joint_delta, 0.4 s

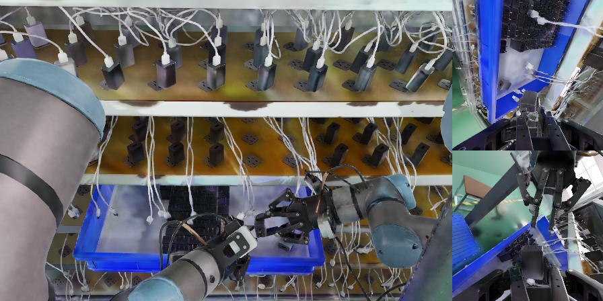R joints 79 -76 150 -154 -30 18, 351 -96 -38, 8 86 -50, 51 39 77, 37. L joints -4 -61 147 -222 -43 23, 298 -55 1, 70 -54 -47, 64 18 74, 24. Camera -110 6 661, 71 -2 -70, -1 -100 1

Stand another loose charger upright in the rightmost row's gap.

R503494500509512542463 L498492497511503496499
